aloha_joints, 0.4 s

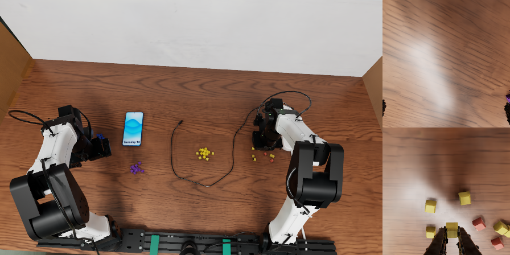R joints -2 111 73 -51 0 -4, 350 -259 34, 1 -1 -100, 4 -100 1, 7. L joints 23 93 62 -60 1 0, 250 355 87, -1 -1 -100, 39 -92 0, 94. Camera -13 16 884, 46 0 -89, 5 -100 2
[0.398, 1.621, 1.077, -1.041, 0.018, 0.004, 0.99, -0.028, 1.942, 1.276, -0.884, -0.008, -0.071, 0.07]

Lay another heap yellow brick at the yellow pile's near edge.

[0.398, 1.621, 1.077, -1.041, 0.018, 0.004, 1.00, 0.138, 1.833, 1.244, -0.908, -0.011, 0.198, 0.01]
